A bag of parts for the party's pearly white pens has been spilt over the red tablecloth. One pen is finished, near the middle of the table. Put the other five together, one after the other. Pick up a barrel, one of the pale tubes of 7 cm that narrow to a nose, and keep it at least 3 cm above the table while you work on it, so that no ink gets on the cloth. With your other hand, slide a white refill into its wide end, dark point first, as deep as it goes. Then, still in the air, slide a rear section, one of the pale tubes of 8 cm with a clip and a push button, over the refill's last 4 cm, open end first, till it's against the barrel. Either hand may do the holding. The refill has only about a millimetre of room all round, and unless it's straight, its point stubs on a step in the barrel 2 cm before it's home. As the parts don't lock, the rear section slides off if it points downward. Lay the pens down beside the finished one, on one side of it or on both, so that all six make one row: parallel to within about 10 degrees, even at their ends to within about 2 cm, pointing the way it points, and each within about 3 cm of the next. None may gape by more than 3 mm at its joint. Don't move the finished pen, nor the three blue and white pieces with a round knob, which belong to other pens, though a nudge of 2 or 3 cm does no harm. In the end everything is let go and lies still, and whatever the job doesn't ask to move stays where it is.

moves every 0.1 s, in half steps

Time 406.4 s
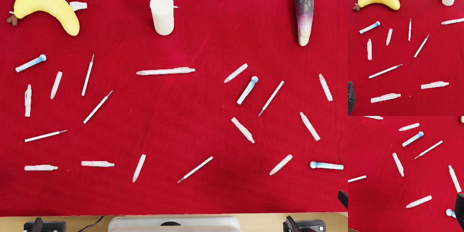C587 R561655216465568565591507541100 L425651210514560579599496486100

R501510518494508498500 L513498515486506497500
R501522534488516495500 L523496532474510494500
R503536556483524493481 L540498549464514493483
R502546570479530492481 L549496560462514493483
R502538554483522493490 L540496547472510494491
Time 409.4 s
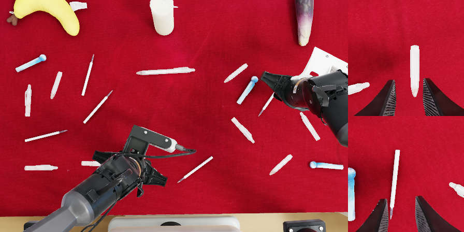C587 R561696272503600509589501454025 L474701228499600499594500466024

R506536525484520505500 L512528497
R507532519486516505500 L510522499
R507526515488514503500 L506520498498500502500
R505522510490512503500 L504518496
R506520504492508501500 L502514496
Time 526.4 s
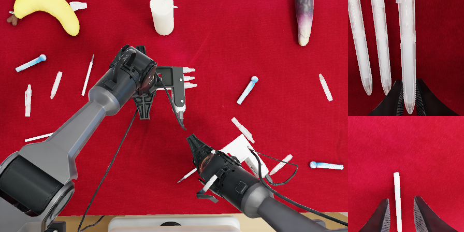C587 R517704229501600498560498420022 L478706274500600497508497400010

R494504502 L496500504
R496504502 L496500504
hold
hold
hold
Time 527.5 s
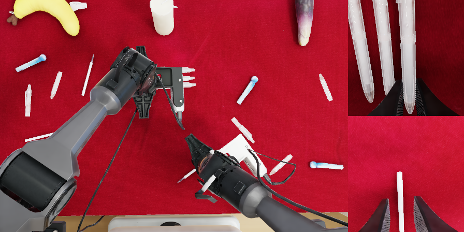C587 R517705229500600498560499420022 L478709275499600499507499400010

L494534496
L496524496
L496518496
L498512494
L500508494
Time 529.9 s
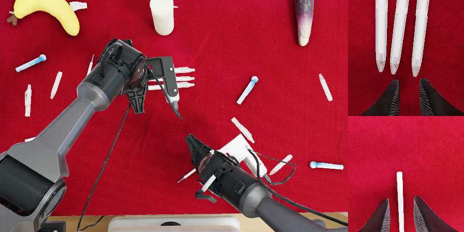C587 R517705229500600498560499420022 L471703278499600499523499403017

L408472525500448500500
L410476519500450500505
L410478517500450500505
L413482511500450500500
L411484511502448500500
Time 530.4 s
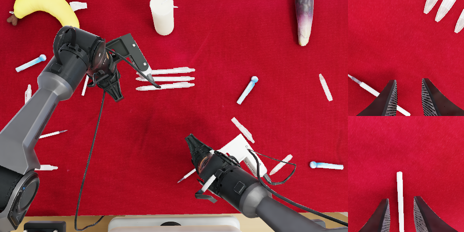C587 R517705229500600498560499420022 L454701281499600497555498416021

L411486509502448500500
L411486509504450498500
L413488507504450498500
L415492505506450498500
L415496503506450500500
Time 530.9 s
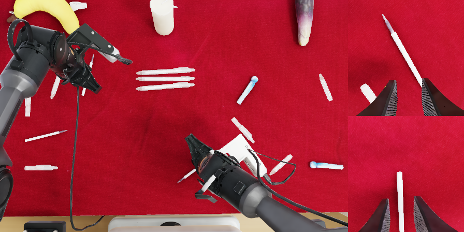C587 R517705229500600498560499420022 L438701281499600496580498440021

L422498502504454500500
L442496501504466500500
L450498500506472500500
L458500499506476500500
L460500501506476498500
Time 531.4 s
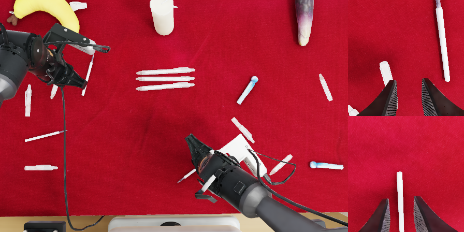C587 R517705229500600498560499420022 L428703280499600496591499459021

L464500501504480498500
L470496502506484500500
L476498502506488500500
L480502502504490500500
L484504503504492500500
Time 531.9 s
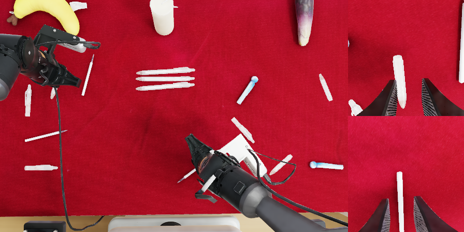C587 R517705229500600498560499420022 L424705280499600496595499467021

L482506503504492500500
L484506501504492500500
L486504501502494500500
L490500501
L490500501
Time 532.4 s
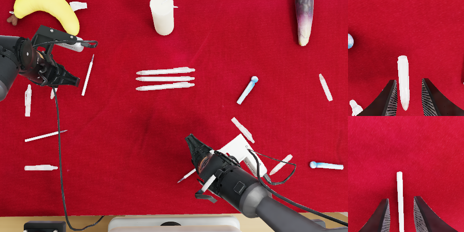C587 R517705229500600498560499420022 L423705280499600497595500470021

L490500501
L492498501
L494498502
L494498500
L496498500
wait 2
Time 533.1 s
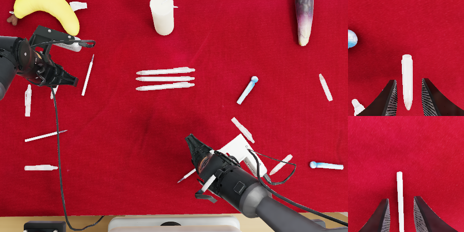C587 R517705229500600498560499420022 L422706280499600497596500471021

hold
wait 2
R500512500 L500510502
R500524500 L500522502
R500534498 L498532500
R500538500 L498540498
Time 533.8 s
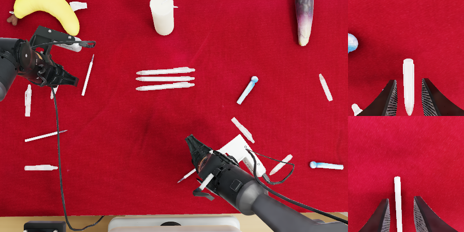C587 R517708229501600498560498420022 L422707280499600499596500471021

R500534500 L498542496
R500528502 L498540496
R502520502 L498530496
R502514502 L500524498
R502508500 L500516496
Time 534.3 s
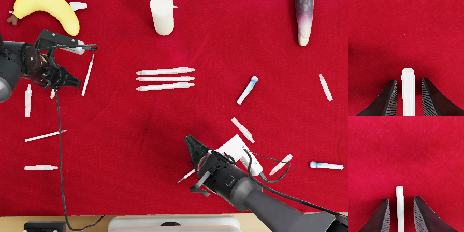C587 R517713229500600498561499420022 L422713280499600499596500471021

R500504500 L500512496
R502502500 L498508496
R502500500 L498508496
L498508496
L498506496
R502500500500500500478 L500506496498500500478
R502500502500500500478 L500506496498500500478
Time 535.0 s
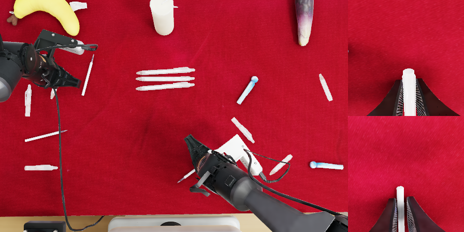C587 R516713229500600498560499420007 L421713280499600499596500471010

R502500500500500500491 L500506496498500500490
L500506498500500500491
L500504498500500500491
L500504498
R496482506504494502496 L507486493498498494491
R491462511508490505496 L511466489499496488491
R477446530515482511496 L534446473498492476491
R466438547521474518496 L557428461501488464491
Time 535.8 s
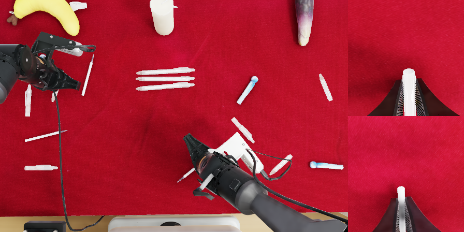C587 R515709231497600503564504424005 L423710277506600497596494474009

R457442557522470522496 L572424456501486458491
R449446564522470524496 L578430456504486456491
R453454558518476522496 L565444465503488464491
R451456558518478524496 L565448465505490464491
R449456558518478526496 L567448463505490464491
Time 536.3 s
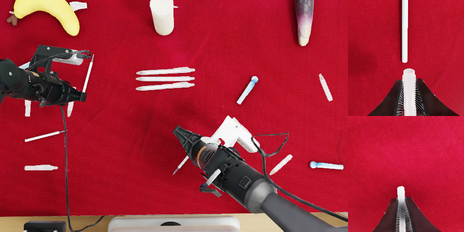C587 R509702240484598512577520439005 L436701268530595499594470483009

R451458554516480523496 L563450469507490466491
R449456558516480525496 L565450471509490467491
R447454562516478527496 L569448471511490465491
R451456556514480525496 L562452475511490467491
R449458558514480525496 L566450475513490465491
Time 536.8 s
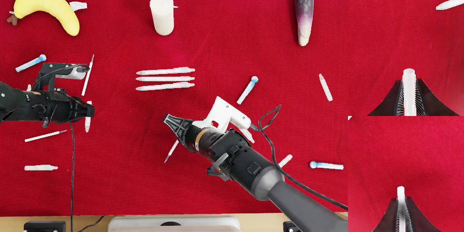C587 R502697249470594516581534452005 L447695260549587503587452488009

R447460560514478527496 L571448472513490465491
R451464556512480525496 L566450475513492467491
R451462558512480527496 L572448474515494467491
R449460560514480527496 L578446474515494465491
R453462554512480525496 L572448476515494467491
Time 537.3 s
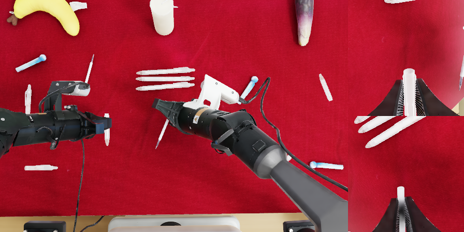C587 R494692259453587516580549467005 L459688253565575510576435491009

R447460558510476529496 L572446484515494467491
R443456562508472531496 L573442492517494467491
R454462548506480527496 L556452499514496475491
R452460550506478529496 L539458513512498481491
R447458554506476531496 L524462528509500487491
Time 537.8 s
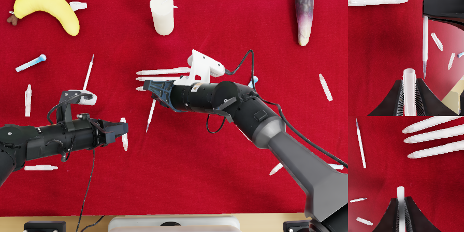C587 R484687270436576511574565482005 L470682251576563518565424491009

R456462545506480525496 L518466524509500489491
R456458545506480527496 L517472517507502491491
R454458544504478528496 L515478507505502492491
R454460542504478528496 L514478505505504492491
R459462537502480524496 L514478505505504492491
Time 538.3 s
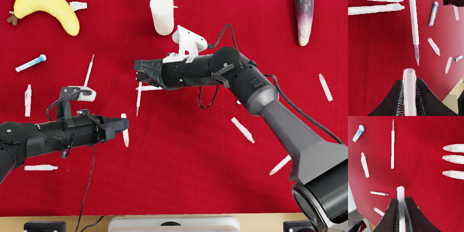C587 R476683279424565503565575493005 L470681252577561519564424490009

R463462531502484522496 L514478505505504492491
R466464525502486520496 L512482505504502494491
R472466522503488518496 L508488503
R476468518503490514496 L504494500
R481470514501492512496 L502496500
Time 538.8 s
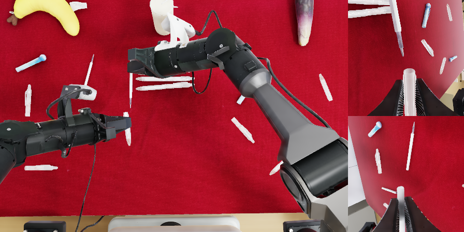C587 R471681283419559496559581498005 L472679253579559520561422488009

R484472505501494512496
R486476497501496510496
R487478491501496510496
R489480491501496510496
R493482493501498508496
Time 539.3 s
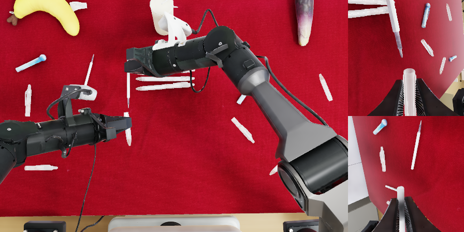C587 R470681282418557494557582499005 L472679253579559519561422488009

R492480495502498506496
R494478498502498506496
R494476500502498506496
R492476499502498506496
R494478500502498506496
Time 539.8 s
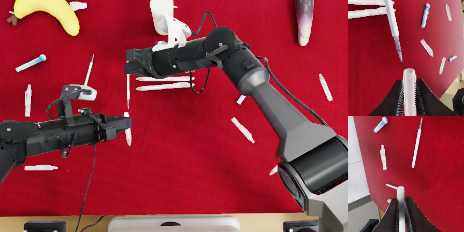C587 R470681282417556494556583499005 L472679253579559520561422488009

R494480502
R496484502
R498490504
R500496502
hold
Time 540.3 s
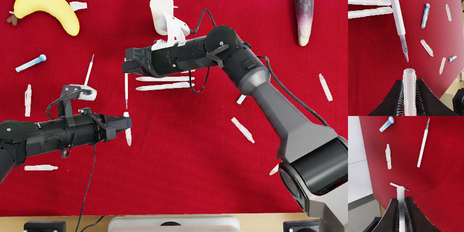C587 R469679282416554494554584500005 L472679253579559520561422488009

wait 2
R498496498
R494494498
R496496494
R497500490
R497504488
R499510486
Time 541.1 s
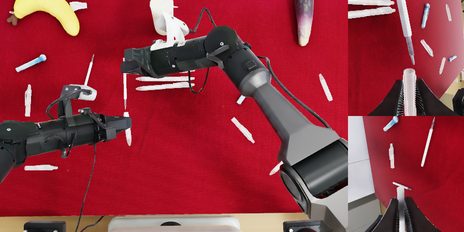C587 R469677281416553494553585501005 L472679253579559520561422488009

R501514486
R501514486
R501512488
R501510488
R501510490
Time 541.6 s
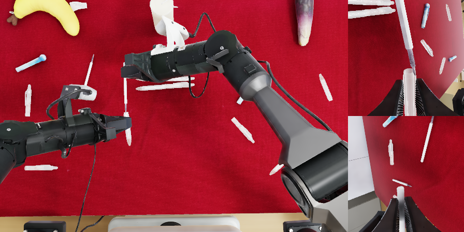C587 R469677279416553493553585500005 L472679253579559520561422488009

R500510494
R500512496
R500512498
R500512498
R500512498
R500510498
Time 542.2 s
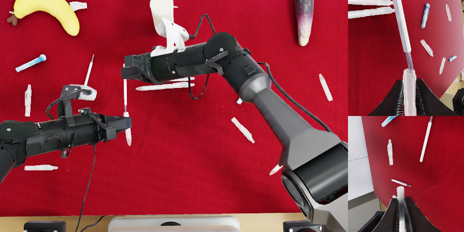C587 R469677279416554493554584500005 L472679253579559520561422488009

R500506498
hold
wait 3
R500496496502498500496
R499494490
R499494492
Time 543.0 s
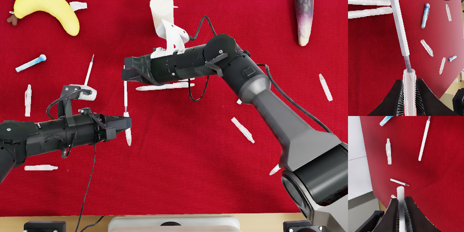C587 R469678278416554493554584500005 L472679253579559520561422488009

R499492488
R499492488
R499492490
R497492488
R497492486
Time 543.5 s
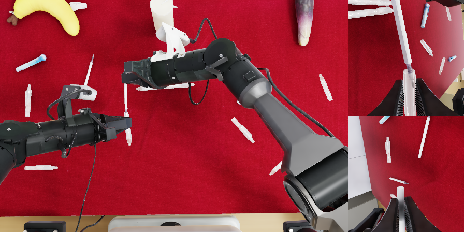C587 R469678276417555494555584501005 L472678253579559520561422488009

R497494482
R498494480
R498494480
R495494482
R495494484
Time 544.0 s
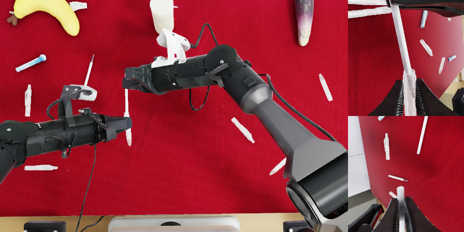C587 R470678273417555494555583501005 L472678253579558520561422488009

R495494484
R495494482504496502496
R494492477508494503496
R494492475512492501496
R492492473516490501496
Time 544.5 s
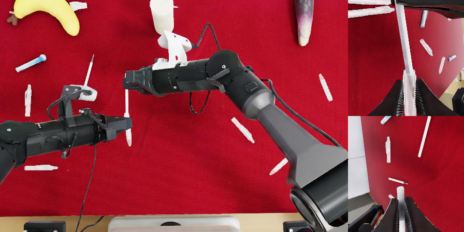C587 R470677273416555499555584506005 L472678253579558519561422488009

R492492473518488501496
R492494473520488502496
R495492484522492502496
R497492488522496502496
R499492488520496502496
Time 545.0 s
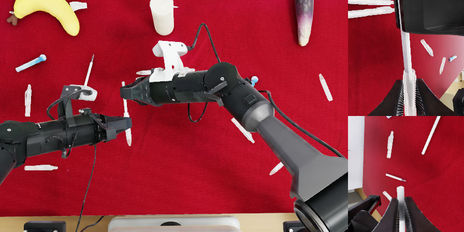C587 R469676269416554501553582520005 L472679253579559520561422488009

R499494488518498501496
R501498488510498501496
R501500486
R501500486
R501502484
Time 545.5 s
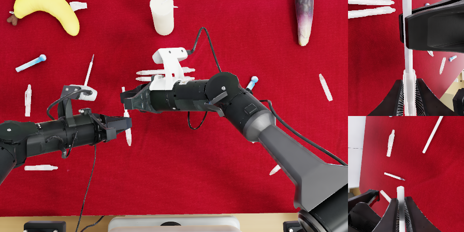C587 R469676266416554503553581525005 L472679253579559520561422488009

R499502482
R501502482
R501500488
R501500490
R501502488
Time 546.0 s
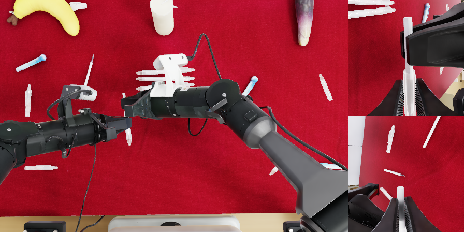C587 R469676263416554503553581525005 L472679253579559520561422488009

R501502486
R499502486
R499500492
R499500492
R499500492
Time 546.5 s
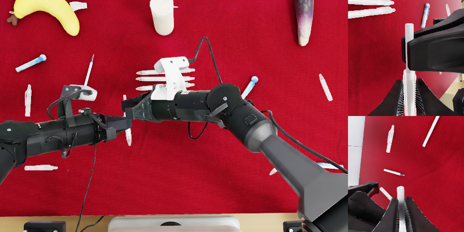C587 R470677262416554504553581525005 L472679253579559520561422488009

R499502492
R499502492
R499502492
R499500492
R499502492
R499502492
R498502494
R498502494
R498502494
R498502494
R498502494
R498502494
R498500500
R498498504
R498498504500498500522
R498498504500498500522
